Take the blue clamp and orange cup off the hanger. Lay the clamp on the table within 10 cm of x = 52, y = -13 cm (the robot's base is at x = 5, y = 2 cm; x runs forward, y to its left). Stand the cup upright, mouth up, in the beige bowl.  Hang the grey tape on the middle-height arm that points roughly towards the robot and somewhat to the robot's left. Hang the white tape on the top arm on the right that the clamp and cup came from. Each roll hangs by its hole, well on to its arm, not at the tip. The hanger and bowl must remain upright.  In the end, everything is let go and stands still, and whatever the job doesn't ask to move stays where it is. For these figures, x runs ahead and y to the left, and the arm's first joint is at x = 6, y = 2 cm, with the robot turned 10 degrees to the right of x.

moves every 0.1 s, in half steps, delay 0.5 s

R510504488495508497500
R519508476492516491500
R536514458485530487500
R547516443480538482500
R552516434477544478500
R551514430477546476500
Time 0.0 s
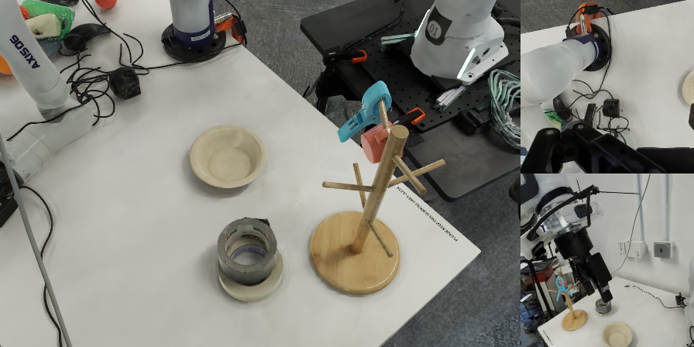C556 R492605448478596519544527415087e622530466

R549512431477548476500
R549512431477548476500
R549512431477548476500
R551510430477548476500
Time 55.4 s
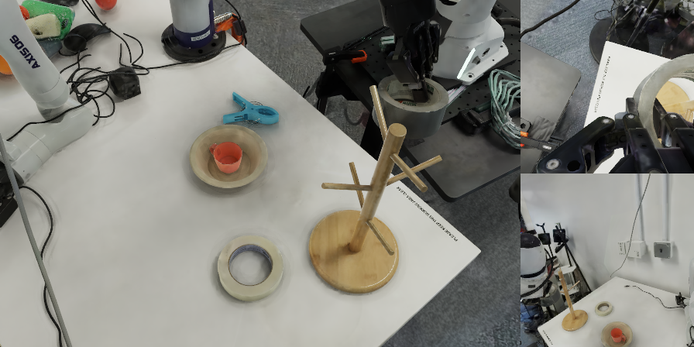C556 R565639379531585457440483422017e641537462

R519518433485502548490
R508514447487502537490
R493526457485502534490
R475534460482500532490e492488473
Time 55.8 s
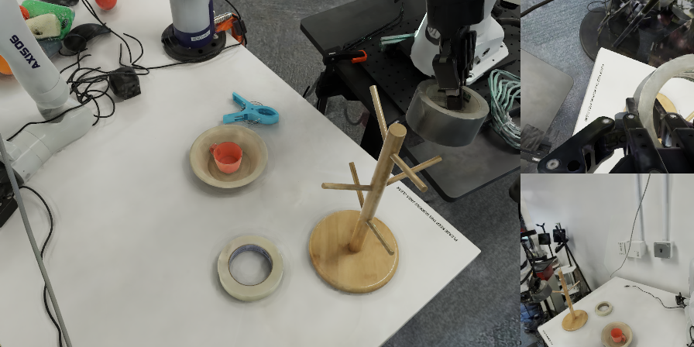C556 R576638371517588456447471420017e654546471

R458546466480500533490e475466446
R450558476482498530490
R458542482488498521490
R456540485491498516490
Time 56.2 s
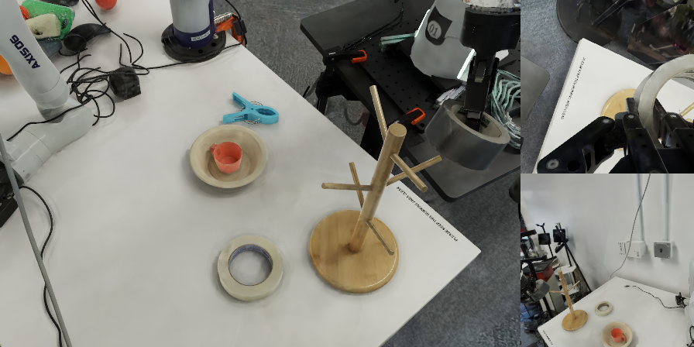C556 R579642363499588453453458422017e659550474

R461532478491496514490
R464528473489496517490
R470518474491498514490
R474512475493498514490e480486443
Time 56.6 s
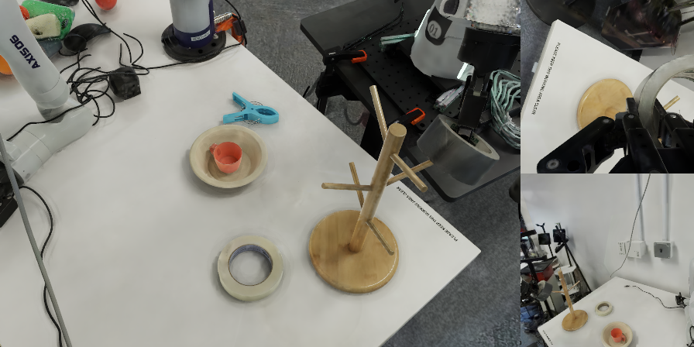C556 R574650361486582445460444427017e658549468

R479506476492498512490e482488455
R481506477492498512490
R481506479494498511490
R481506479494498511490
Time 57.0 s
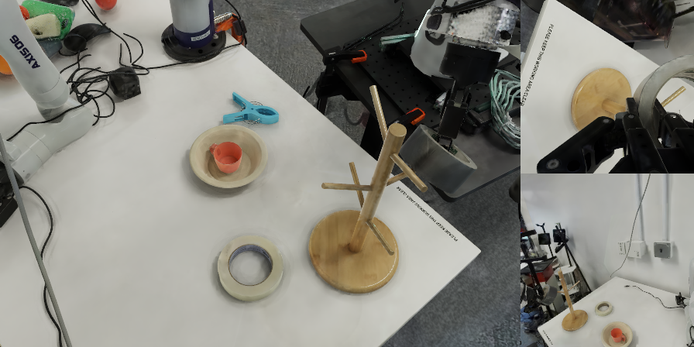C556 R569655361482579442463440429017e656547460

R483506479494498509490
R483504479494498509490e493498467
R490500482493498507490e491496475
R494498483495496505490
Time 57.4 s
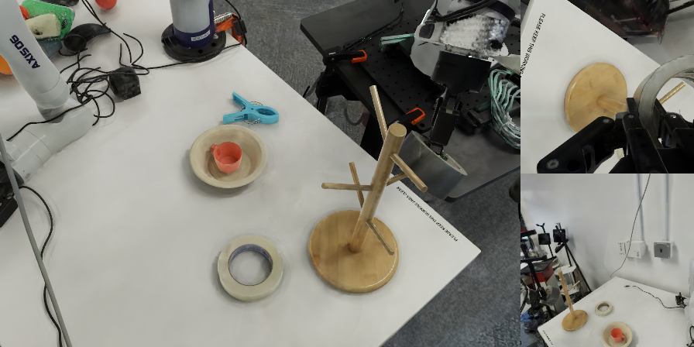C556 R566658360479577440466436431017e656547454

R498494482496496503490
R500494482
R500494482
R500494482
